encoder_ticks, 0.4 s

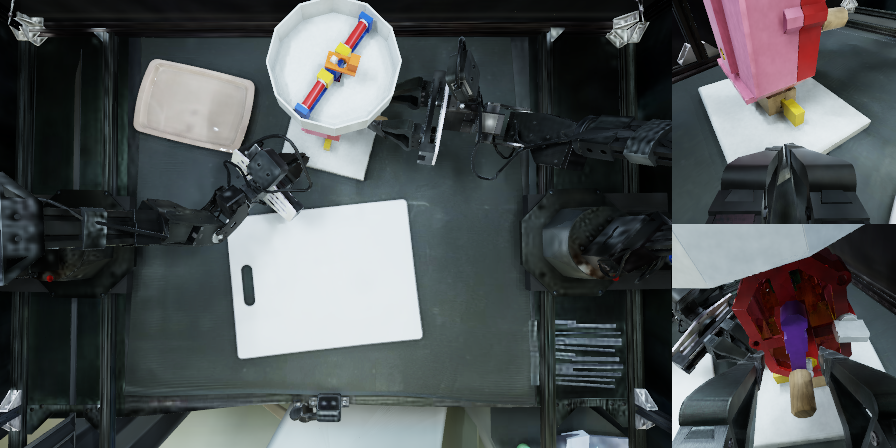R joints -44 7 52 -38 -55 35, 213 -77 147, 20 97 -17, 93 -24 -29, 42. L joints 5 20 45 -52 -47 23, 160 50 37, 61 -64 -46, -73 -68 -1, 0. Camera 15 -8 701, 3 -1 -100, 0 -100 1
1543,2126,2641,1612,1418,2451,42,2109,2279,2562,1454,1512,2309,0

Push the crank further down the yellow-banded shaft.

1541,2119,2638,1611,1421,2454,42,2024,2340,2474,1266,1422,2362,0
